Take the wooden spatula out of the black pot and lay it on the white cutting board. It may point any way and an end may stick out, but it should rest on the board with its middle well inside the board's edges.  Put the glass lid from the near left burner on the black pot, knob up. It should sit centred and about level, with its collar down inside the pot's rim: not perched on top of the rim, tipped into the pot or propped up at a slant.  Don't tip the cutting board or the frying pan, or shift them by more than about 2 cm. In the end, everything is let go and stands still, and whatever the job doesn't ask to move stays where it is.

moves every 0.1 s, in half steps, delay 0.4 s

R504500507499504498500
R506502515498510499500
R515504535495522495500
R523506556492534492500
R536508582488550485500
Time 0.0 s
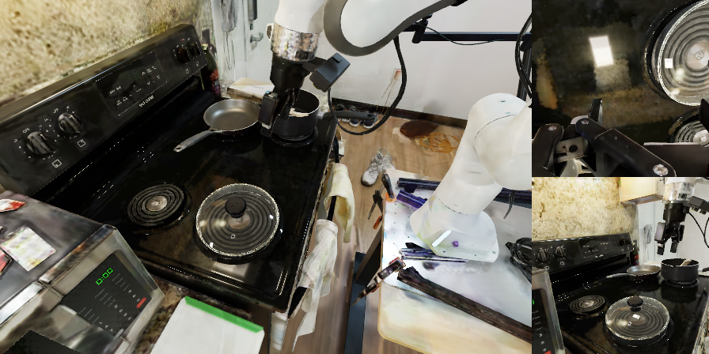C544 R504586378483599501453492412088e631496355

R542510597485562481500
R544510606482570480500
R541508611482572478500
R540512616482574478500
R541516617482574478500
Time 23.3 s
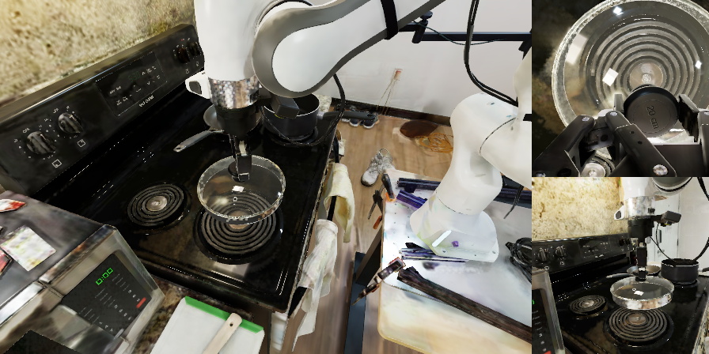C544 R486597355500600499523499403052e602499359

R494500500
R494498500
R496498499
hold
hold
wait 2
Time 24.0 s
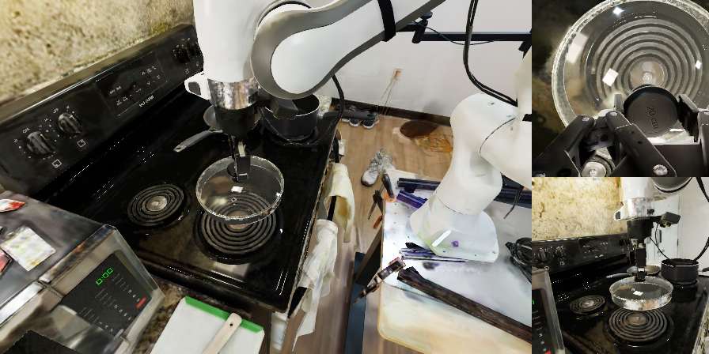C544 R485597355500600500523500403052e602499359

hold
R505496511
R509494520499504498490
R520486553501508498490
R532476583501512498490
R550464621501518496490
R568452650500522494490
R580448665500522494490
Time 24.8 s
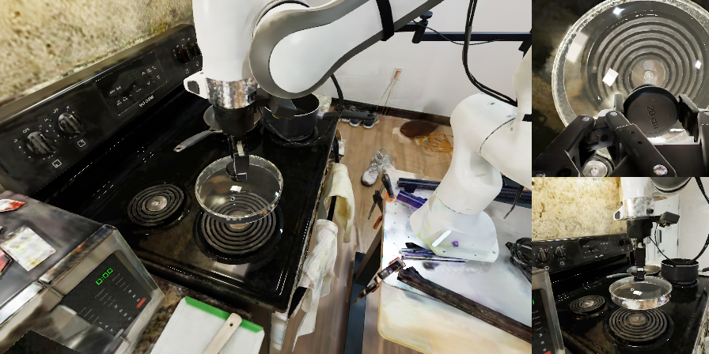C544 R485597356499600500522500403052e602499360

R587448669500520494490
R589454669503520495490
R590462665502520493490
R590470663502520493490
R587476661502520493490
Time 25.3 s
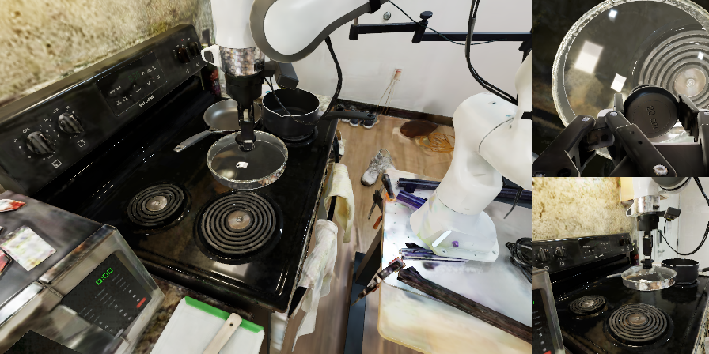C544 R490591379501600499507499400052e605499363

R584482664502520493490
R582484665502520491490
R578488666502518491490
R574494667501518489490
R566500658501518489490
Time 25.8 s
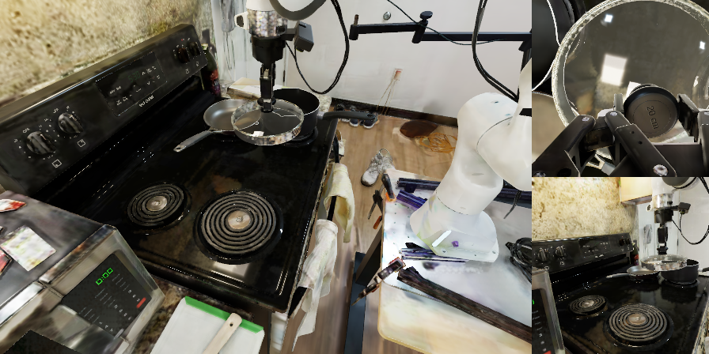C544 R502586412502600499490499401052e611498368

R558502650499516490490
R543504619498512492490
R532502593496510493490
R519502559496506493490
R514500538497502495490
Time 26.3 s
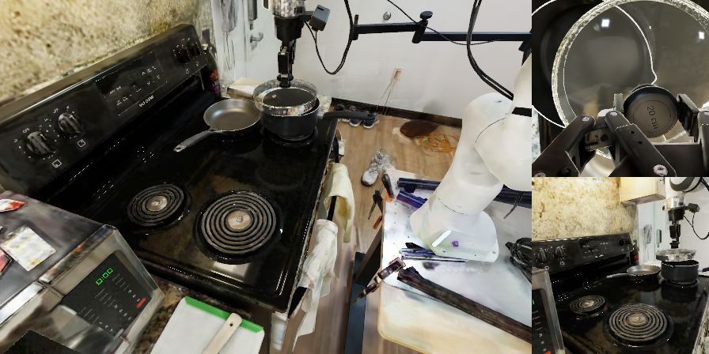C544 R516584444503600500474501403052e609498373

R509498518
R508496508
R511496503495498497490
R513496501495498497490
R513496501495498497490
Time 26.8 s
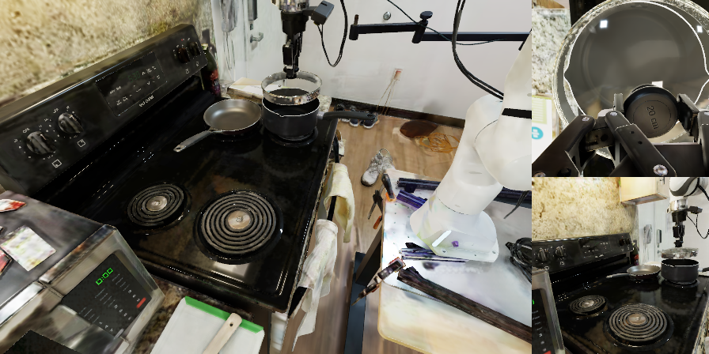C544 R521585459505600500467502406052e603501376

R513498501495498497490
R511498503
R507498502
hold
hold
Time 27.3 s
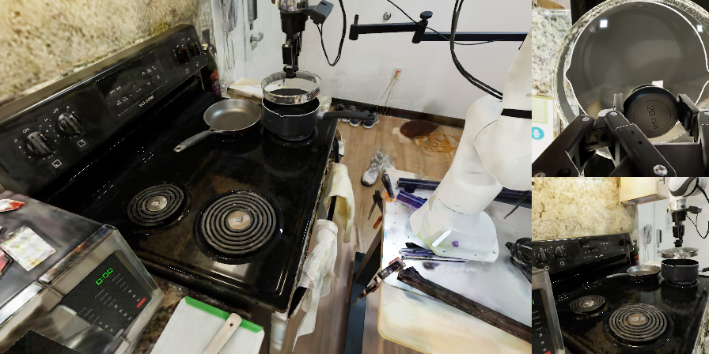C544 R521584460506600500467502406052e602501377

hold
hold
hold
hold
R499512498
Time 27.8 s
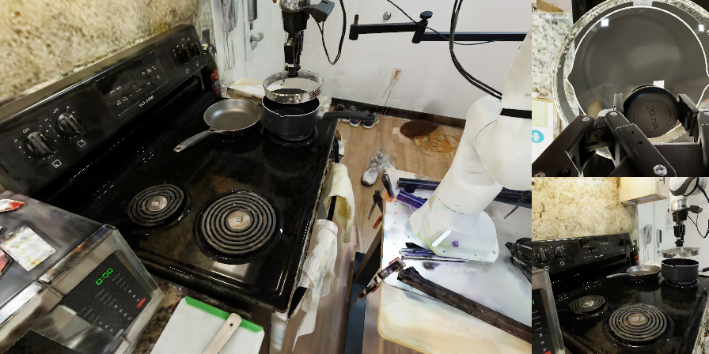C544 R522584460507600498468501405052e602501377

R499522498499500498490
R499540498499500496490
R499554496498500494490
R498554499499500498490
R494548500
R490540503502498506490
R489534505504498509490
R495532503505500513490
R502534499506500517490
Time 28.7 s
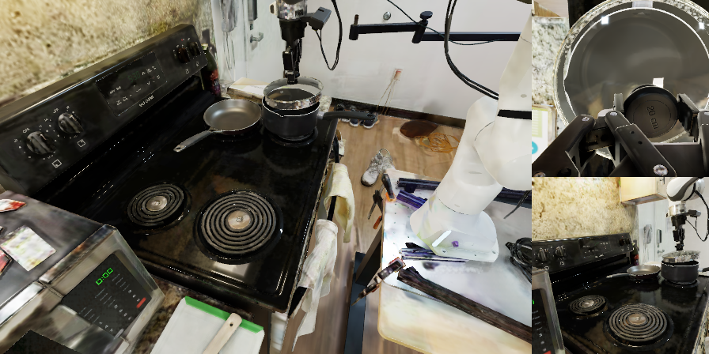C544 R522590460510599497468500405052e599502378

R507534496507500519490
R511530493507500521490
R512520491507500519490
R512512489505498517490
R509508487504498514490
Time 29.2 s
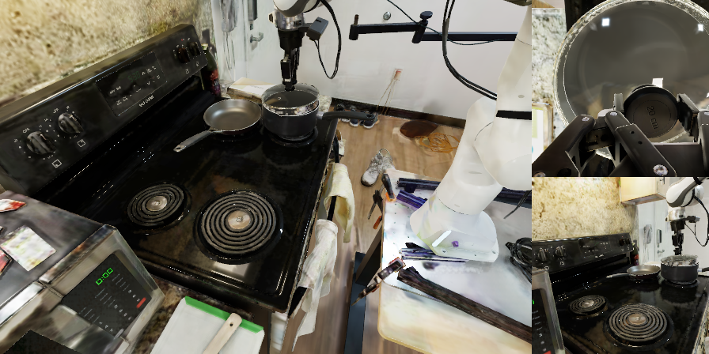C544 R520597461507600498468500405052e598503378

R507506488503498510490
R507504488502500508490
R505504488502500508490
R505502488502500508490
R505502488502500506490
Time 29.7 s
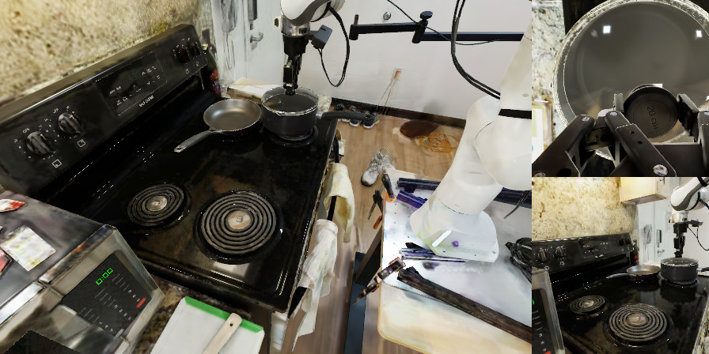C544 R521600461501600500468500405052e601502378

R505502488
R506500490
R504500493
R503500495
hold
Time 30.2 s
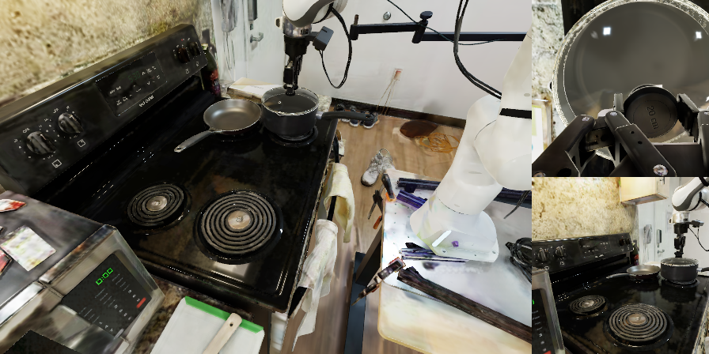C544 R522600461499600501468500405052e602501377

hold
hold
hold
hold
R503502503
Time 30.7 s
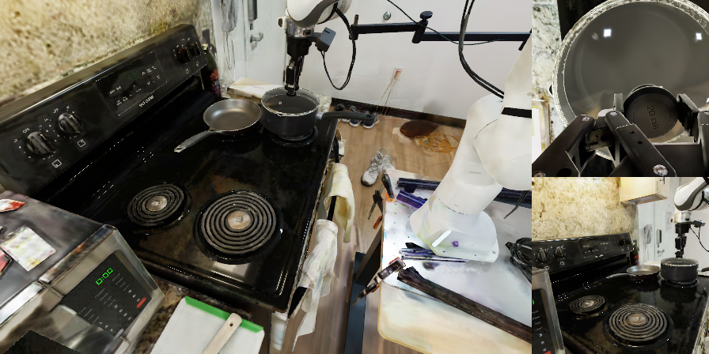C544 R522600460497600501468500405052e604500377

R503502503
R503502503
R503502503
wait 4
R501500502500500500536
R499500502500500500536
